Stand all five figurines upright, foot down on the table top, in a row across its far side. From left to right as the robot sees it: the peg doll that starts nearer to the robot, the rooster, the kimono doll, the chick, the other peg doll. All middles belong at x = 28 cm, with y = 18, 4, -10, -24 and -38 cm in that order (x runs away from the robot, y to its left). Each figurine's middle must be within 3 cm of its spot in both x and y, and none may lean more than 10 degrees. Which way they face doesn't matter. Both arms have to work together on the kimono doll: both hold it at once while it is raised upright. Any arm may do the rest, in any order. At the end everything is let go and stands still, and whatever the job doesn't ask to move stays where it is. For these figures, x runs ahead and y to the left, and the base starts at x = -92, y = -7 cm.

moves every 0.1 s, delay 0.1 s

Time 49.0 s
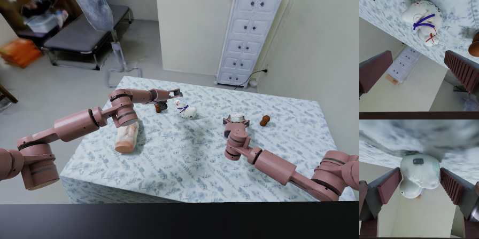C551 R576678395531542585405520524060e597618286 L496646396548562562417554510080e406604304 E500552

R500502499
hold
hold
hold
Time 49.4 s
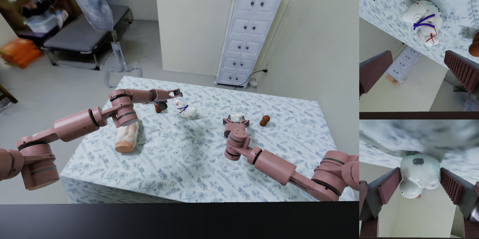C551 R576678395531542585405520524059e597618286 L495646396548562562417554509080e406604304 E500552

R501501499499501500520
R501501499499501500520
R500502499500500500517
hold
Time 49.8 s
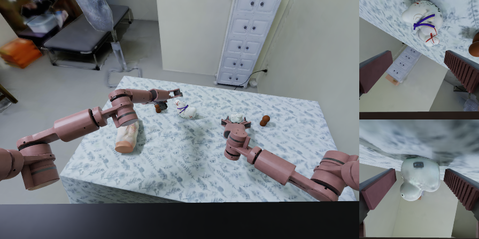C551 R576679394532543585405520525078e597618285 L495646396548562562417554509080e406604304 E500552

hold
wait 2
R498497496
R497493491
R493484484
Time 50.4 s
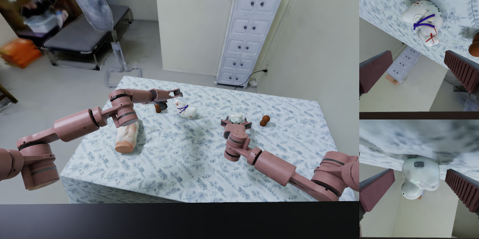C551 R575678392531543585405520525078e598619284 L495646396548562562417554509080e406604304 E500552

R491475478
R491467478
R492462481
R495472488
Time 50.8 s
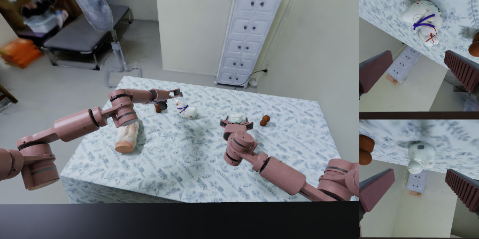C551 R572663383532543585405520525078e601621280 L495646396548562562417554509080e406604304 E500552

R497483494
R499492498
R500498500
hold
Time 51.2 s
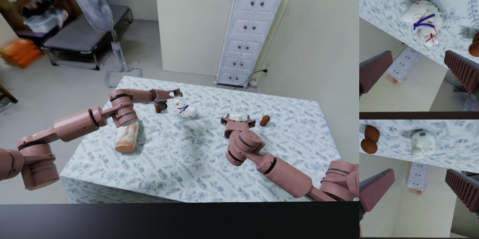C551 R571659381531543585405519525078e602622279 L495646396548562562417554509080e406605304 E500552

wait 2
R500507500e500507500 L500507500e500507500
R500514500e500514500 L500514500e500514500
R500518500e500518500 L500518500e500518500
R500518500e500518500 L500518500e500518500
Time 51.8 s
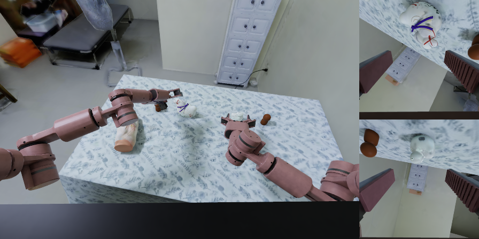C552 R572658379532543585405519526078e601620277 L496645395548562562417554510080e406603304 E500552

R500518500e500517500 L500518500e500518500
R500517500e500517500 L500517500e500517500
R500511500e500511500 L500511500e500512500
R500506500e500506500 L501505500e500506500
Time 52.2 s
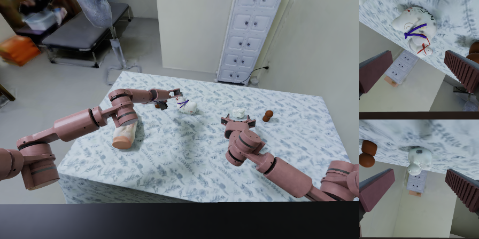C552 R570658380532543584406520526078e599620277 L494646396548562561417554511080e403603306 E500552

R500503500e500504500 L500503500e499504500
R500503500e500505501 L500503500e499504501
R500502500e500505501 L500503500e499505501
R499503500e500504500 L500503501e499504500
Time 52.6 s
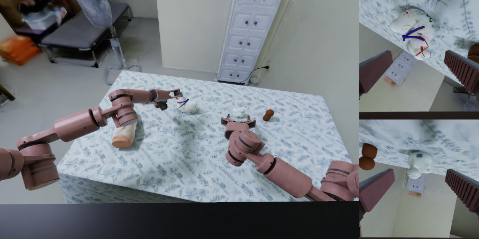C552 R570658380532543584406520526078e599620277 L494645396548562561417554510080e403603305 E500552

R500503500e500503500 L500503500e499503500
R500503500e500504500 L500503500e499504500
R500503500e500505501 L500503500e499505500
R500503500e500506501 L500502500e499505501
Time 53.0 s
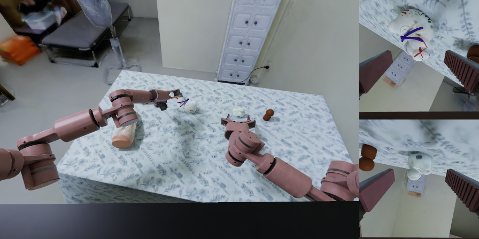C552 R570659380533543584406520526078e599620277 L494646396548562561417554510080e403603305 E500552

R499503501e500504500 L500503500e499504500
R500502500e500503500 L500503500e499504500
R500503500e501504500 L500503500e499504500
Re501504501 Le499504501
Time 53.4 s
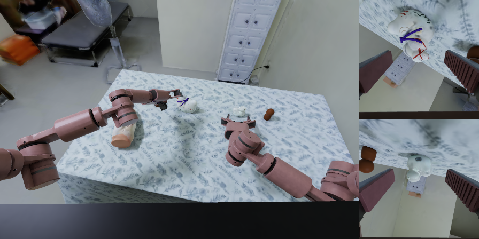C551 R570658380533543584406520527078e598618278 L494644397549563561417554511080e403602307 E500552

Re501504501 Le499504501
Re501504500 Le499503501
Re501504500 Le499503501
Re501504501 Le499503501
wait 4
L497495497499501500500
L493489494497501501500
L483477488493502502500
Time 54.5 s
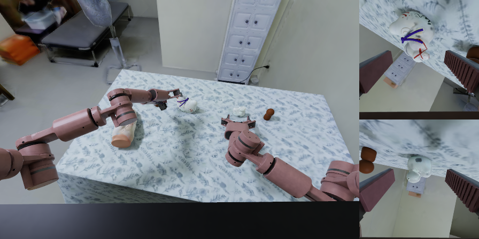C551 R570658380533543584406520527078e598618278 L493643396549564559417554510080e400600309 E500552

L476467481491504502500
L466465475489505503500
L458468469487505503500
L454475466487505503500
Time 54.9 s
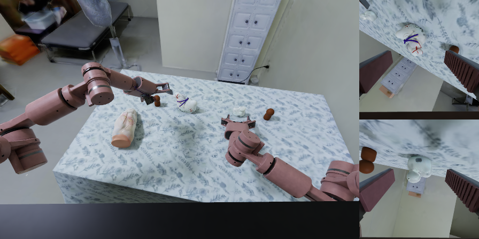C551 R570658380533543584406520527078e598618278 L479629384550576542415552506080e388592315 E500552

L451483464487505504500
L450492463486504504500
L449499462486504504500e461483498
L450508462486505505500e463488494
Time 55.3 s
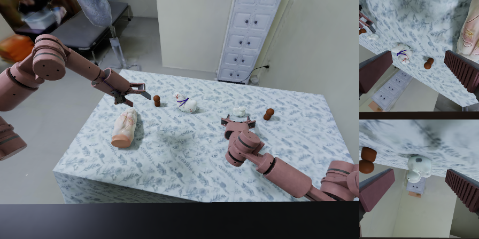C551 R570658380533543584406520527078e598618278 L458624366548585521413548502080e373585316 E500552

L450516462485505505500
L455524464485505504500
L459530466485505505500
L470531473486504505500
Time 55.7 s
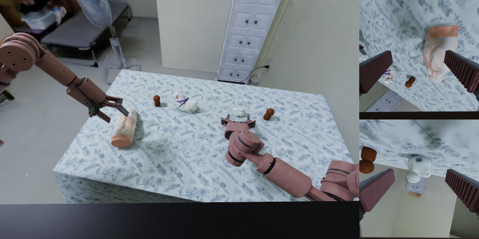C551 R570658380533543584406520527078e598618278 L438634350542591496409542500080e361582313 E500552

L480530481489503504500
L489521488493502502500
L495513493495501501500
L498506496
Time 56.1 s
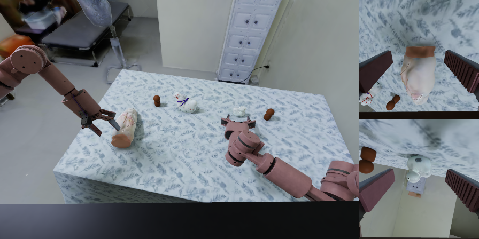C551 R570658380533543584406520527078e598618278 L432644344538591484407538497080e360583311 E500552

hold
hold
hold
L502506500
L504511499
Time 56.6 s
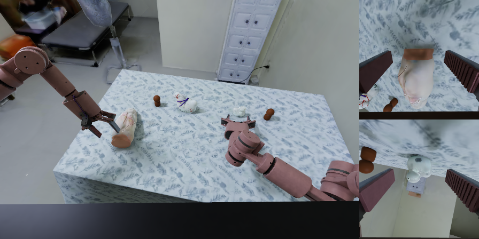C551 R570658380533543584406520527078e598618278 L432644344538591483407538497080e361584311 E500552

L508521496
L512530495
L512531493
L511529493
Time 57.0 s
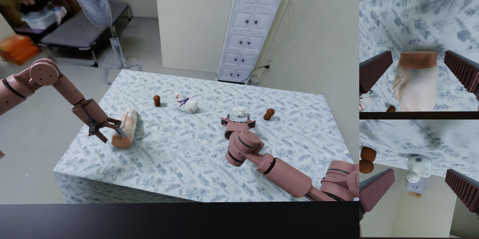C551 R570658380533543584406520527078e598618278 L436655342538591483407538497080e363589309 E500552

L509524494
L507519496
L505512497
L503507498
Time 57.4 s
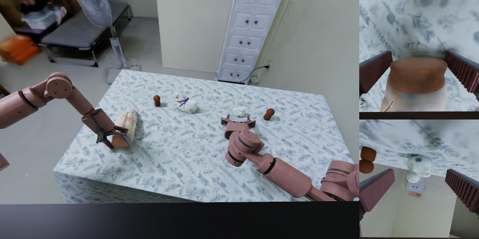C551 R570658380533543584406520527078e598618278 L439663340537591483407537497080e366593308 E500552

L501503504
L500501509
L500501506500499500460
L501500502501499500460
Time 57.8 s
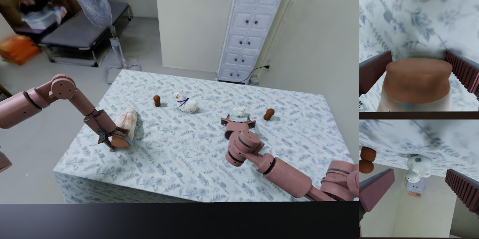C551 R570658380533543584406520527078e598618278 L439665342537591482407537497080e367593308 E500552

L500500501500500500460
L500501500500500500460
L500501500500500500460
hold
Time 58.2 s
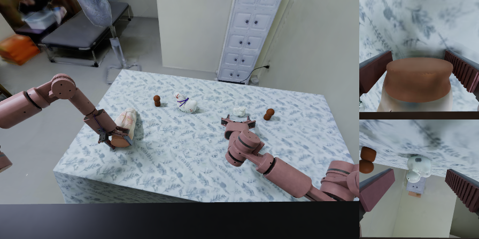C551 R570658380533543584406520527078e598618278 L440665342537591483407537497080e367593308 E500552

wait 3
R497498499498500502500 L500498500
R494496498496500503500 L500497500499500500490
R488491496494501506500 L509496497498503500490
R482487494491501509500 L519494494497505500490
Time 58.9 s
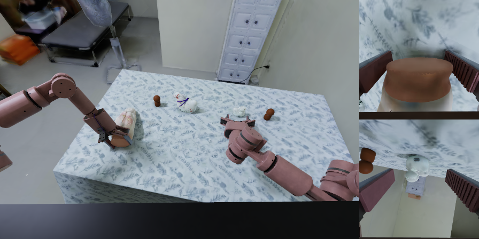C551 R567656379531550581405517526078e596617280 L440664342537591481407537497080e370593310 E500552

R473482493487502512500 L528496492499509500490
R466479491485503514500 L534498490500511500490
R459477489484503515500 L538499488500512500490
R456477487483504516500 L540499488500512500490
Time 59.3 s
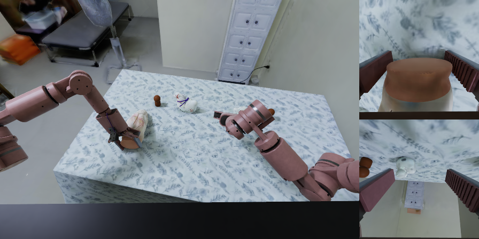C551 R554648374522572565404505528078e584612286 L454663338533591474407537510079e382591314 E500552

R453479487483505516500 L541499488500512499490
R452482486481505515500 L541499488501513499490
R451486485479505515500 L544499486500514500490
R450490485478506515500 L546499485500514500490
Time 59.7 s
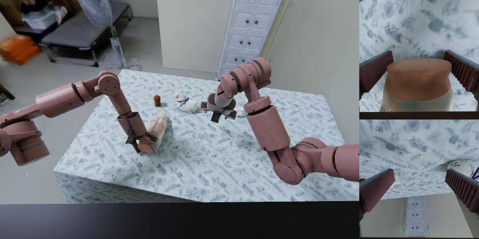C551 R534641368508592539407492536078e566597295 L472663332527591468411536528079e400588317 E500552

R456498487479506513500 L544498487500513500490
R463504489480506512500 L542499487500513500490
R475507492484505509500 L533499490500510500490
R485509494488503506500 L523498492500507500490
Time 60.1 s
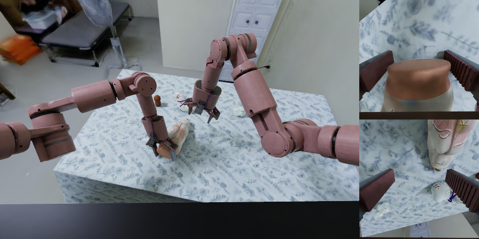C551 R518642362493599510412489547078e557582303 L490663326521591463418537544078e421580317 E500552

R492507497493502503500e505487513 L516498495500504499490e521490495
R497504499496501501500e505493509 L509500498500502499490
R500502501 L504500498
hold
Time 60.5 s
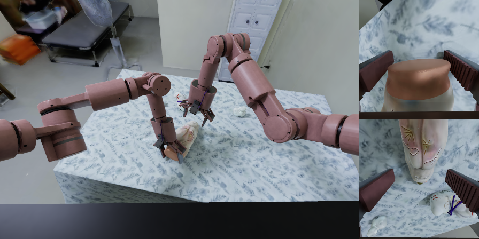C551 R514644361489599502414490549078e557577306 L494663325520590462420537547078e429576316 E500552

hold
hold
hold
R500506501
R499512503
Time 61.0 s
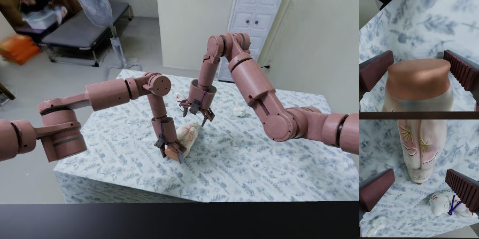C551 R514645361489599502414490549078e557576307 L494663325520590462420537547078e429576316 E500552

R498523504501498500500
R498533504502496499500
R498534502
R497532501
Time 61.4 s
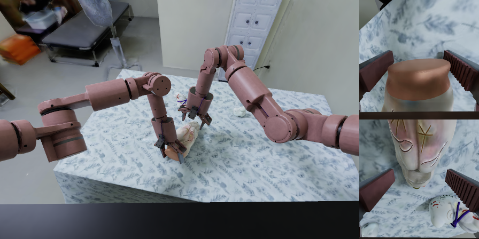C551 R513657363490599504412489546078e558577307 L494663325520590462420537547078e429576316 E500552

R498526500
R499520499
R499514500
R499508500
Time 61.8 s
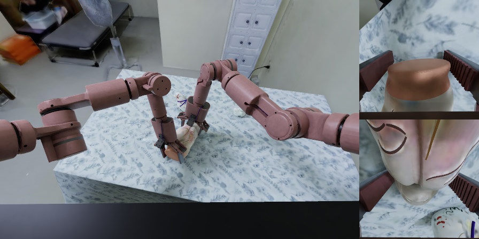C551 R512667363490599503412490546078e559576308 L494663325520590462420537547078e429576316 E500552

R500503500500500500460
R500501500500500500460
R500501500500500500460
R500500500500500500460
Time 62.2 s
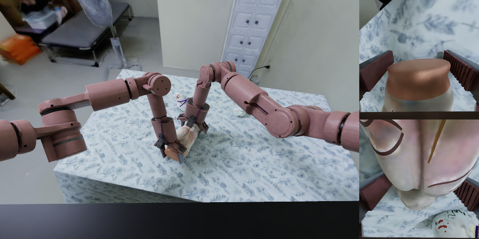C551 R512667363490599503412490546076e559576308 L494663325520590462420537547078e429576316 E500552

R500500500500500500460
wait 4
R499497498 L501498503
R498495495 L502495505
R499490498 L502491504502500500490
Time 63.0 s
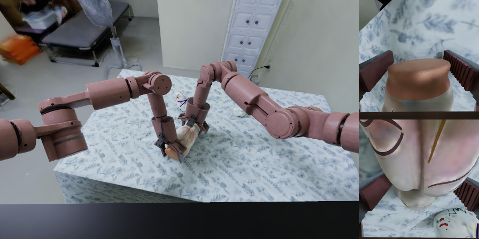C551 R513666363491600504412490547076e558577307 L494662326520590462421538548078e429576316 E500552

R500486501502500499490 L502489503503500499490
R503480504507501497490 L502490505506501497490
R504475506510501496490 L503491507510501495490
R506470508513501494490 L505492510513502493490
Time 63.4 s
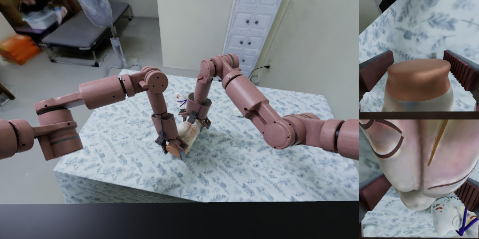C551 R515657365495599513412489546076e557582303 L496657328523593470422536551078e423579317 E500552

R508466509516502492490 L507492513516502492490
R508466509517502492490 L509493515517502492490
R509467510517501492490e503508494 L510495516517502491490
R509468510516501491490e505505499 L511495518516502491490e486526488
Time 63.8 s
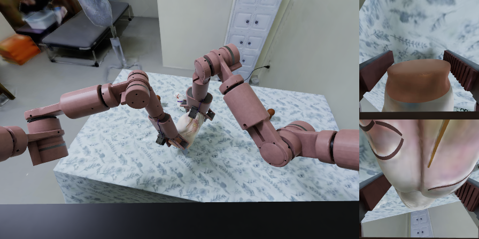C551 R519642370508592538412489546076e556587297 L500653334535593494428531562077e412587316 E500552

R510469510516502491490 L512496519516502491490e491528484
R510470509517501490490 L515496520516501490490
R509471508517501490490 L514496521516502491490
R509473508516501491490 L516496522516502491490
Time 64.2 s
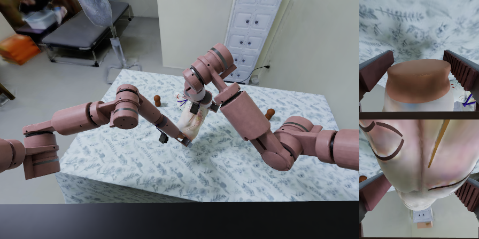C551 R524628375522577560412489547077e557588296 L506651344548586516435523572077e407597310 E500552

R510474508516501491490e505502503 L517496523517501490490e497528476
R510475507516501490490e505500504 L517496523516501490490e499529472
R510475507516501489490 L519496523515501490490
R510477507516501489490 L520495526516502490490
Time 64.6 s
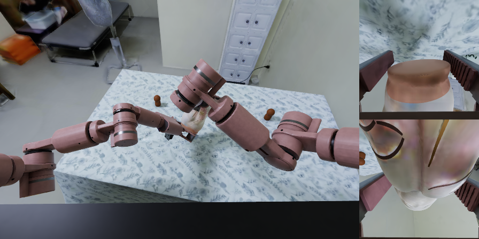C551 R529616378534555576412490546077e559589296 L514648355561571536439513578077e405606303 E500552

R510478506516502490490 L520495526516502490490
R510480506516502489490 L520495526515501490490e505513482
R510482506516501489490 L521495527515501490490
R510484507515501489490e504501503 L524494528515501490490
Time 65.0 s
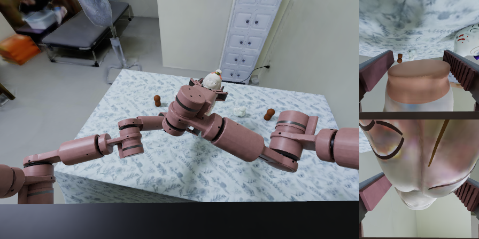C551 R533606381543528586412492546076e559590295 L524646368572550549443501582077e408611295 E500552

R511487507514502489490e503499503 L524495528515501490490
R510491506512501491490 L521496523511501491490
R508496505509501493490 L517498518507500493490e533495486
R506499504506501496490 L512499513505500495460
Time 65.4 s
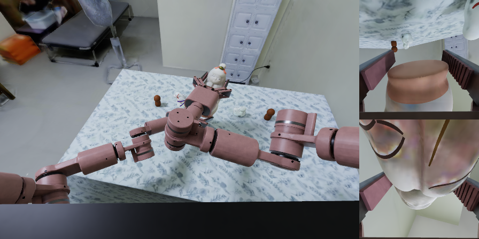C551 R538602384547505588412496547076e561591296 L533644378578530555444491583074e419612288 E500552

R504501502503500497490 L508500509502500496460
R503501502 L505500506501500497460
R502501501501500499490 L503499503
R501499500 L501502502
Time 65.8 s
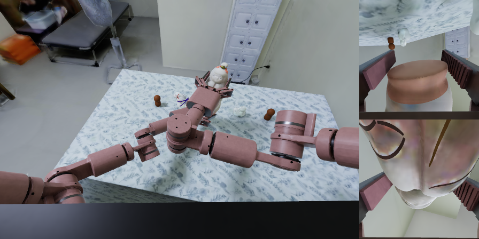C551 R539602385547501588412497547076e561591295 L535644381579526556445489583073e426609286 E500552

R500496500 L501505501
R500497500 L500503500
hold
L500500500498499499460e504499497
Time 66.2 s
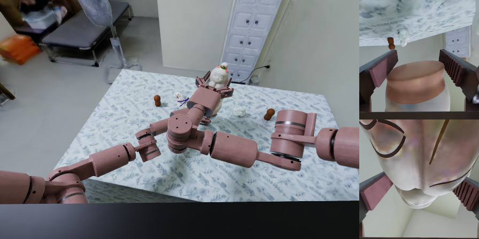C551 R539601385547501588412498548075e561591296 L535645381579526556445489583060e428609286 E500552

L500500500499499499460e504499497
R500501500500500501460 L500501500500500500460
R500501500500500501460 L501499500499500499470
R500500500500500500460 L500500500500500500483
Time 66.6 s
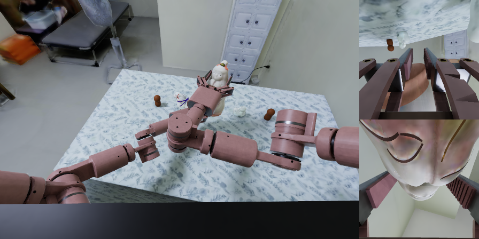C551 R540600385548501588412500548071e561591296 L534647381578527556444492582002e428609285 E500552

R500500500500500500460 L500500500
R500499500 L500500500
R501499499 L500501500
L500501500
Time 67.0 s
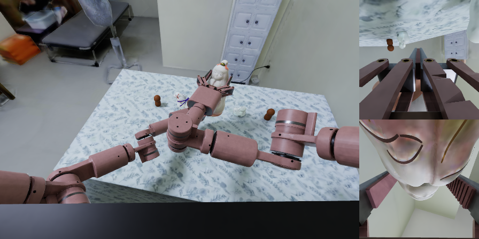C551 R540600385548501588412500548071e561591296 L534647381578526556444491582000e428609285 E500552

hold
hold
hold
hold
